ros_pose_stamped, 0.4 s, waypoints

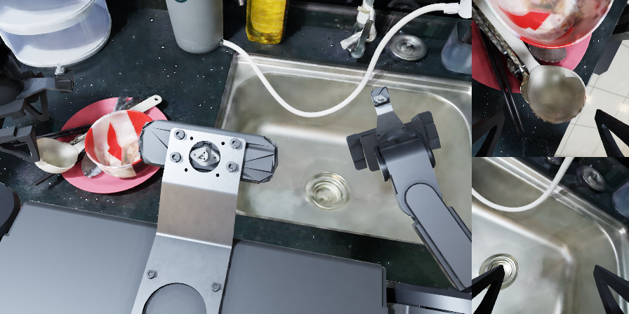R 453 -239 33, 79 -2 -61, 28 -88 39, 99. L 274 357 105, -13 -19 -97, -91 -36 19, 99. Camera -49 -48 660, 53 11 -84, 20 -98 0
right_pose: {position: {x: 0.4527, y: -0.2388, z: 0.0328}, orientation: {x: 0.871, y: 0.220, z: 0.423, w: 0.117}}
right_gripper: {position: 0.0992}
left_pose: {position: {x: 0.2743, y: 0.3569, z: 0.1050}, orientation: {x: 0.824, y: -0.555, z: 0.001, w: 0.116}}
left_gripper: {position: 0.0991}

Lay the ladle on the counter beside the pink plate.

right_gripper: {position: 0.0999}
left_pose: {position: {x: 0.2653, y: 0.3435, z: 0.0698}, orientation: {x: 0.819, y: -0.561, z: -0.005, w: 0.120}}
left_gripper: {position: 0.0927}
